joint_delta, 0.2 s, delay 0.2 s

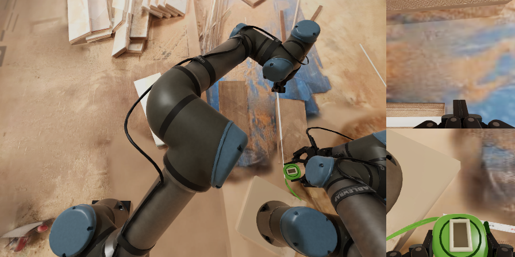R joints -101 -67 -152 -64 112 250, 176 -370 40, -11 43 -90, 99 12 -6, 58. L joints -130 -146 -51 -70 85 -127, 541 -359 37, 0 -8 -100, 100 -7 0, 1. Camera 74 -1 761, 36 1 -93, 1 -100 0

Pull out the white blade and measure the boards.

R455475506505489461460 L484478533490501490499
